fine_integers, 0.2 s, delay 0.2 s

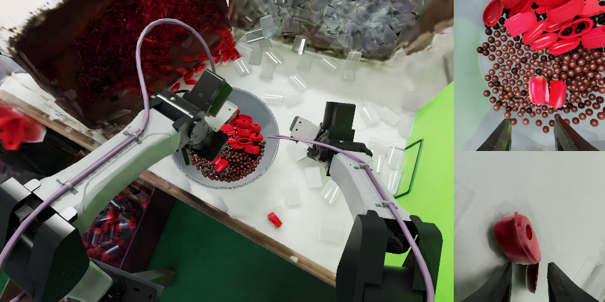R 524 -144 22, 53 -4 -84, 84 -11 53, 27. L 376 129 116, 23 -6 -97, -26 -97 0, 32. Camera 153 1 752, 32 12 -94, 33 -94 -1
52375,-14402,2154,20155,17745,5434,2725,37602,12860,11620,30640,-4096,3762,3217

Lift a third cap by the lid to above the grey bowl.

52649,-14635,2120,20211,17586,5437,2654,37600,12862,11638,30634,-4105,3783,3213
